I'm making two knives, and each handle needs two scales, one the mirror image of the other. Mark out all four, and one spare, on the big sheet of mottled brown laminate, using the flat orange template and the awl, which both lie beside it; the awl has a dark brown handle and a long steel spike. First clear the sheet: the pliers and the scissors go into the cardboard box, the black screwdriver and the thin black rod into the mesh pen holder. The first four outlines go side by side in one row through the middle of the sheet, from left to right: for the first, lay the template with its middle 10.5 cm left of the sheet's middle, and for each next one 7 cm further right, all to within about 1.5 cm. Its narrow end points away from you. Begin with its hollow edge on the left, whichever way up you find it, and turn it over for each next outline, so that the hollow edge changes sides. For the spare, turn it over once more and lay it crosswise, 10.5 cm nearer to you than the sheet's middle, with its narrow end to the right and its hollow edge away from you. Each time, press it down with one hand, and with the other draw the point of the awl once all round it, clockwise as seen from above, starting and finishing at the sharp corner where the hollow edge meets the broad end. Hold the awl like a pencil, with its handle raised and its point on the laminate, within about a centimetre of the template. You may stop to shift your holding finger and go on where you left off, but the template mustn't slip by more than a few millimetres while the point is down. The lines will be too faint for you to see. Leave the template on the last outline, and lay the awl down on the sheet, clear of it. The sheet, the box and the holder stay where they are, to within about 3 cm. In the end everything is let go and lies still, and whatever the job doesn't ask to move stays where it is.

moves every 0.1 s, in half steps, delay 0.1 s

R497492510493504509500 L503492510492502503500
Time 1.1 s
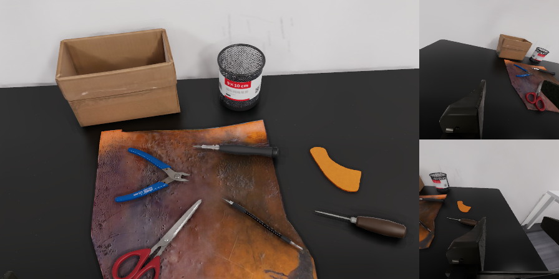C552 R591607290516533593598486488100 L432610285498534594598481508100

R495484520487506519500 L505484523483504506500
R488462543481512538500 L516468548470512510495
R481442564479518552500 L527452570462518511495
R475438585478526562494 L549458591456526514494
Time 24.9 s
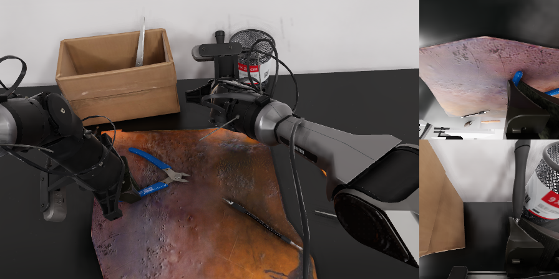C552 R505639390496564577600499505011 L468643331533594509475499597011

R499500504500498502491 L502506498502500500490
R501500504500498500491 L502506498502500500490
L502506498
L502506498
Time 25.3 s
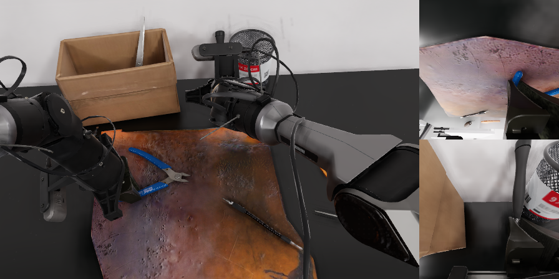C552 R505639390496564576600500506011 L468643331533594510474499597011

L502506498
L502506498
L502506498
L502506498
L502506498
L502506498
L502506498
L502506498
L502486498
L502466498
L498432500511520508490
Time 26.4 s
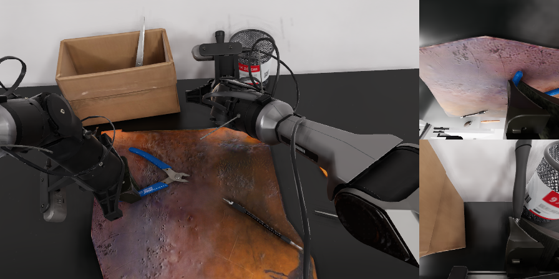C552 R505639390496565576600500506011 L467641330533594509474499597011

L495400505524540515490
R500490484 L488384527537560525490
R498480466 L482384544544568532490
R500470441 L474390561545570540490
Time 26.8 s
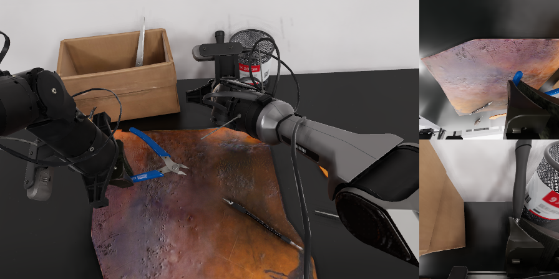C552 R506639389495565576600499507011 L465628334526595516499484599011

R494460427 L471392571545570544490
R496454411495500495491 L467392578542566548490
R499454399487498490491 L465390582542564552490
R525470386470494480491 L462388588541558556490
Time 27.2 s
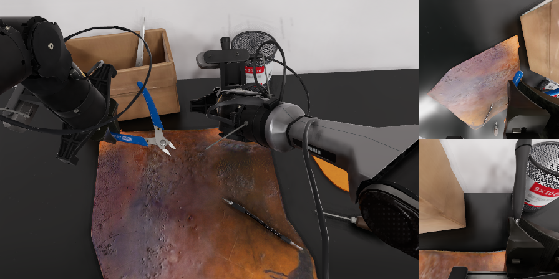C552 R507634377496567574600497508011 L460613346511594531540467585011

R548486377457494474491 L460392590539556560490
R563504371447488473491 L460390592536550563490
R562514367441484476491 L457386593536548565490
R548520367440476484491 L457384593536542567490
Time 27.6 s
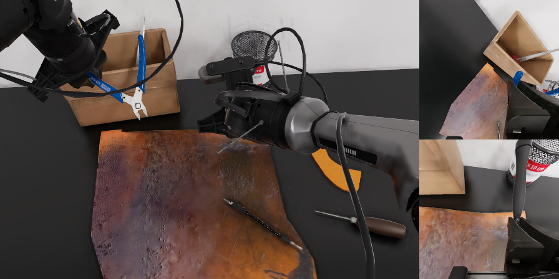C552 R515633359501583555598488517011 L453598362493587548573471562011

R536520366437472492491 L457382593533538569490
R518524381441472500491 L461392596531532569490
R503528398449472505491 L465404594529528568490
R497532429465482505491 L477436580523520555490
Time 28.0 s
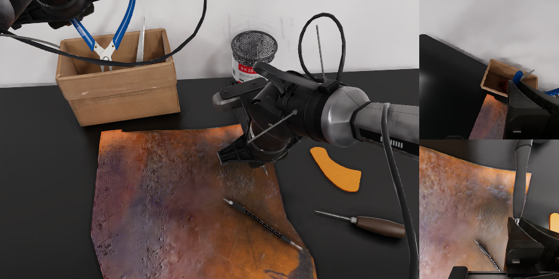C552 R519637342496596527594494534011 L446583379476572565590492542011

R496532451477488503491 L487464567517514543490
R498530469486496500491 L497478540509508523490
R501534478490500499491 L502478518507506511490
R500526482494500499491 L499494506501502504490
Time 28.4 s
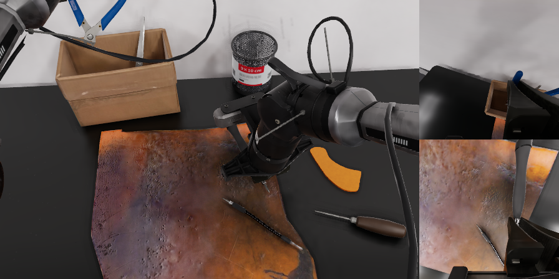C552 R519641338493598519592499539011 L444583387468565569593507536011

R498516484 L498510502500502502490
R498508484496500499525 L496538503494502503490
R496506483496500499525 L491562507490502503490
R498506484494502499518 L489570511490500503490
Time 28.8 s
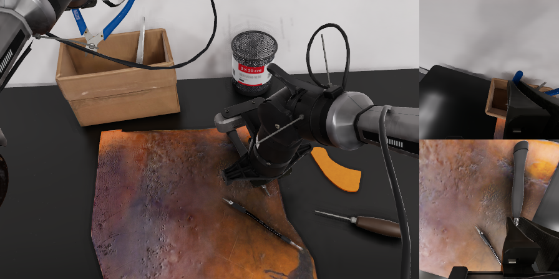C552 R519642338493598519592499540033 L444590387468568566593511535011

R498506486 L487574510490500503490
R498504488 L487574510490500501490
R498504488 L487572510490500501490
R501502490 L488570513490500501490
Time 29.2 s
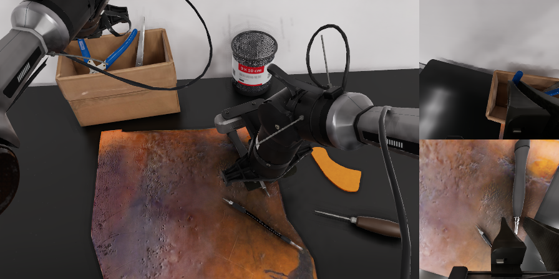C552 R519642338493598518592499539034 L442606388466573559593517534011

R503502492 L492568511490500501490
R501502494 L495554509492500499490
R503502494 L494536511496502499490
R501502494 L496516512498502498490
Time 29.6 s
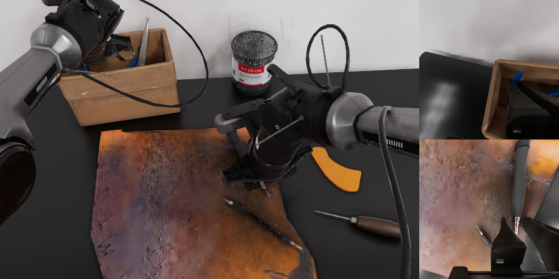C552 R519642337493598518592499539034 L440620387465578551592521533011

R501502496 L496506514
L499498510
L499492508
L501488506502500500522
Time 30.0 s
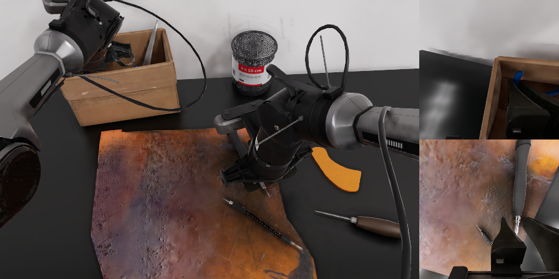C552 R519642337493598517592499539034 L440622388465579551592520532011

L501486506502500500522
L499486504502500500517
L500486502
L500488500
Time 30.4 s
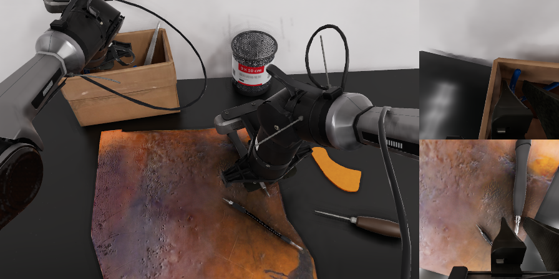C552 R519642337493598517592499539034 L440622389465578551592521532031

L500488500
L500492500
L500492500
L500494500
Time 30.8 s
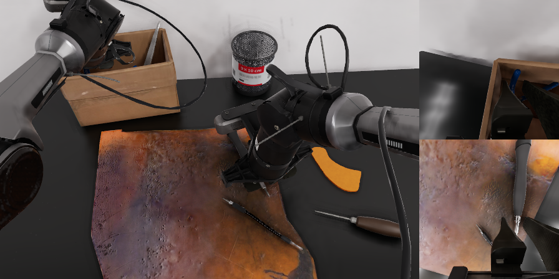C552 R519642337493598517592499539034 L440621389465578551592520532031

L500494500
hold
hold
hold
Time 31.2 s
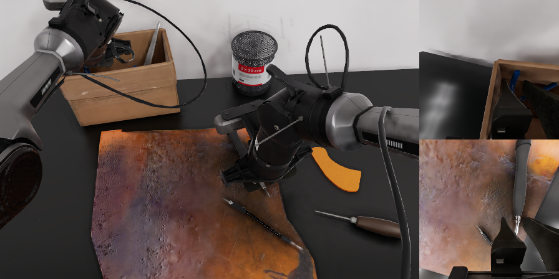C552 R519642337493598517592499539034 L440621389465578551592520532031

hold
R502480500
R502460500
R500432514510500503512
R493406535521500511512
R487390587540502521520
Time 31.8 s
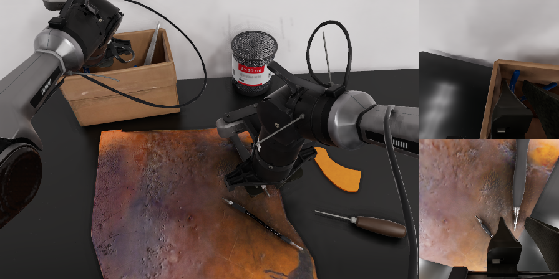C552 R520638334495599515592499539045 L440621389465578551592520532031

R489390630553504527514
R496396665563506528521
R503398680567506529514
R508402683567506525520
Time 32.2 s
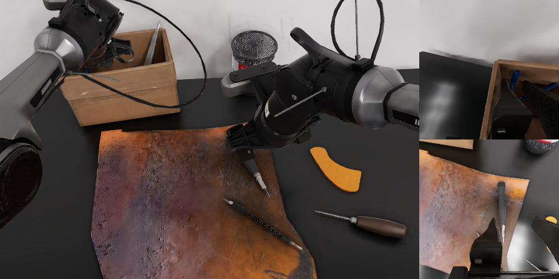C552 R519626353484591538593501535073 L440621389465578551592520532031

R514410681566506523514
R519424666560504518517
R518432652556504516510
R513446619545502512509
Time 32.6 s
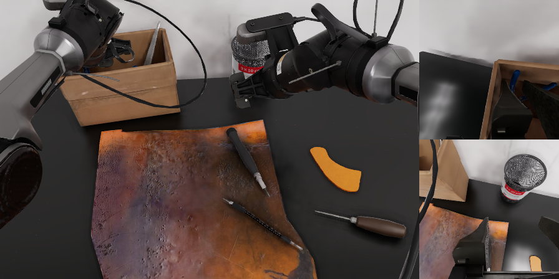C552 R522619378478575563595501532096 L440621389465578551592520532031

R506456594537500509505
R502462561525498507500
R500460542520498505500
R500458530518500504500
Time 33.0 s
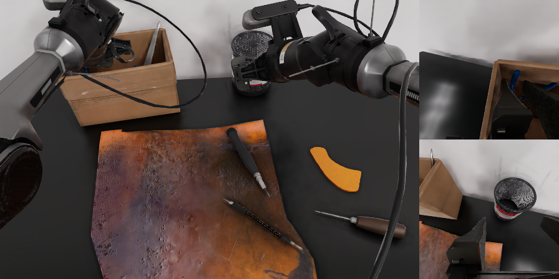C552 R523620385477570567595499533099 L440621389465578551592520532031

R500456528516500504500
R499458526515500506500
R499458524515500506500
R501466520512500504500
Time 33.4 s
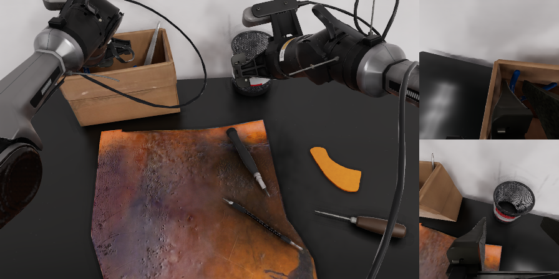C552 R523618386476568570595500532099 L440621389465578551592520532031

R502476514508500503500
R501484508
R500492502
hold
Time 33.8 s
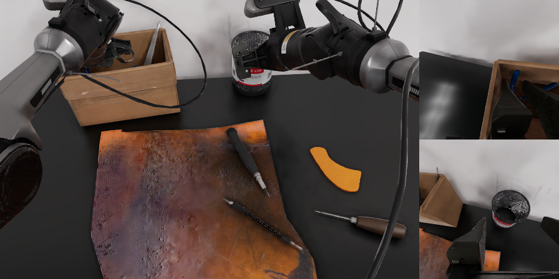C552 R523615388476565572595500532099 L440621389465578551592520532031

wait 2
R496510514
R492522527
R491538541
R492558547
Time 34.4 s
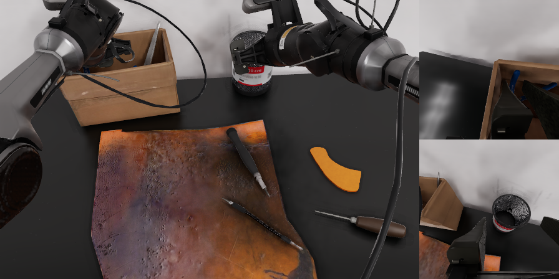C552 R521616394474563574594500533099 L440621389465578551592520532031

R495562542
R496558534494502497500
R497548526494502497500
R495540524
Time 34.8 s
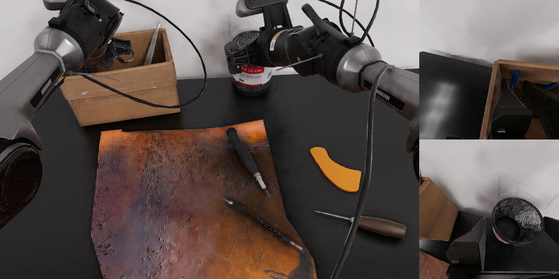C552 R519623400475563574595500533099 L440621389465578551592520532031

R498532512
R501524504
R504520499494500497495
R504518497494500497495
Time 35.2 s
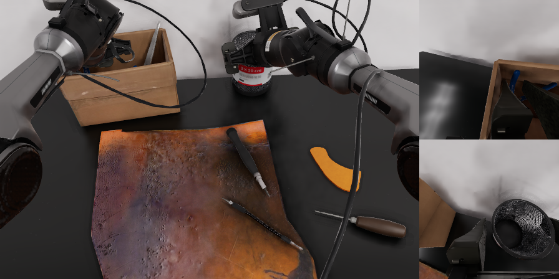C552 R519624401475563574594499533097 L440621389465578551592520532031

R504518497494500499492
R504520497494502499492
R504516497496502499492
R503512496498500500492
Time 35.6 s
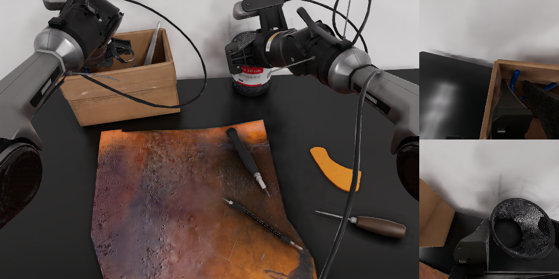C552 R519625401475564573595500533087 L440621389465578551592520532031

R500506498498500498492
R500506498498500498495
R500506498498500500495
R500506498498500500506
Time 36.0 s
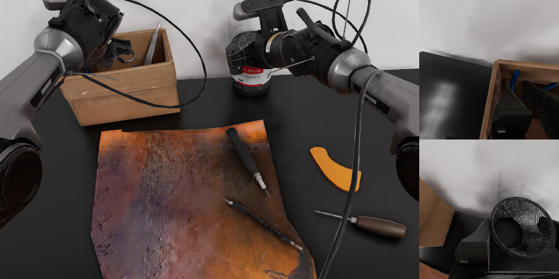C552 R519625401475564573595500533087 L440621389465578551592520532031

R500506498
R500506498
R500506498
R500504498
R500504498
R500504498
R500504498
R500504498
R500504498
R500504498
R500504498
R500504498
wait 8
R497492494
R494482487
R480482471
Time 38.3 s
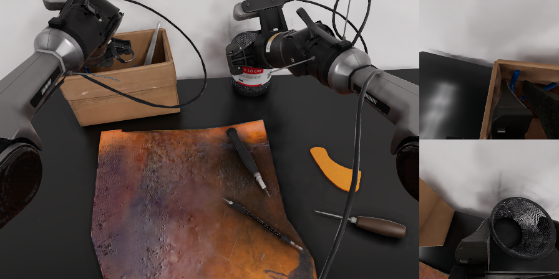C552 R519625401475565572595500532087 L440621389465578551592520532031

R467482457
R460484454
R452486453506496501500
R460490468506496503500
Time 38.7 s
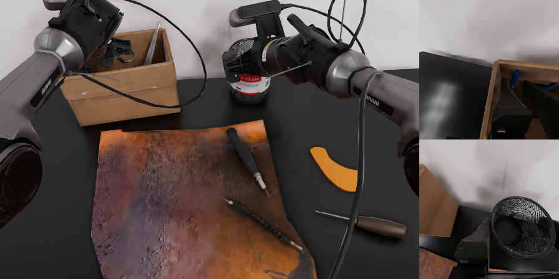C552 R517625393478567571595499531087 L440621389465578551592520532031

R468494482506496503500
R479500493506496503500
R484506498506496501500
R484506498506496501500
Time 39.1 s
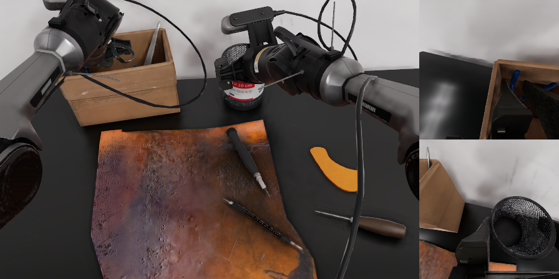C552 R515625391477566572595500531087 L440621389465578551592520532031

R484504498
R484504498
R484504496
R486504496502496500514
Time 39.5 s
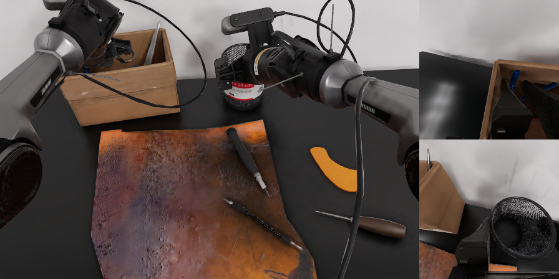C552 R514626391477565572595500531089 L440621389465578551592520532031

R486504496502496500514
R486498500502496500508
R491476509506498503500
R496466514507500505500
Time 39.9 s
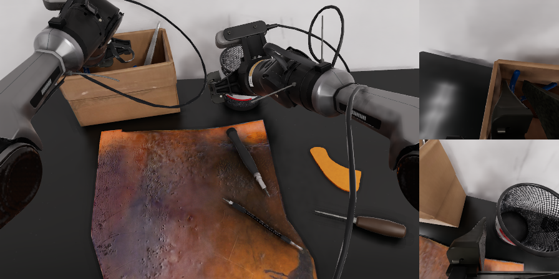C552 R512630389477568570595499533099 L440621389465578551592520532031

R498470512507500505500
R499476510505500505500
R501480508
R501484506
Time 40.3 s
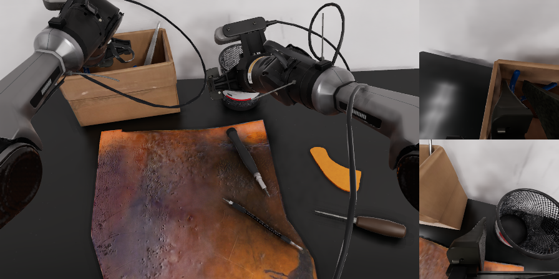C552 R512628390476566571595500533099 L440621389465578551592520532031

R502488502
R502494500
hold
hold
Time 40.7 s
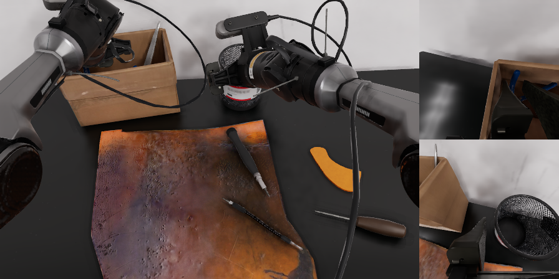C552 R512626391475565572595500533099 L440621389465578551592520532031

R500506498
R500506498
R500506498
R500506498
R500504498
R500504498
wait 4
R510488487
R519474476
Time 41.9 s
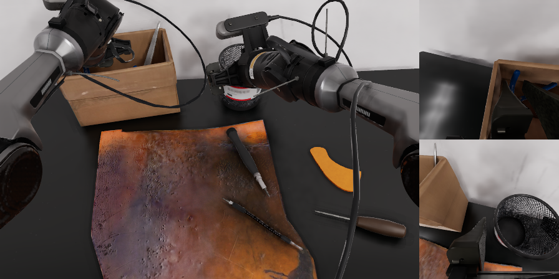C552 R512627390475565572594500533099 L440621389465578551592520532031

R528448457
R531426446
R525432433491502493500
R514448425478504487500
